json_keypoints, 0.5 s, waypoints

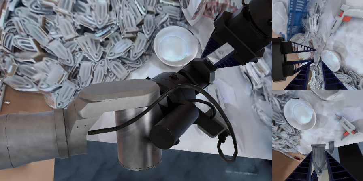R 395 -11 154, -21 33 -92, -54 -82 -17, 32. L 355 19 184, 49 -58 -66, -48 46 -75, 31. Camera 144 235 832, 23 -12 -97, 8 -99 14
{"right": {"points": [419.6, -50.1, 264.7, 408.9, 10.7, 158.6, 380.8, -32.0, 149.6]}, "left": {"points": [296.9, 87.9, 263.4, 343.0, 30.2, 165.4, 367.2, 7.1, 203.6]}}

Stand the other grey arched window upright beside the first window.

{"right": {"points": [419.5, -50.1, 264.5, 405.7, 6.2, 157.4, 383.7, -27.5, 150.4]}, "left": {"points": [306.8, 76.7, 251.0, 353.3, 18.7, 153.5, 376.9, -3.9, 190.9]}}
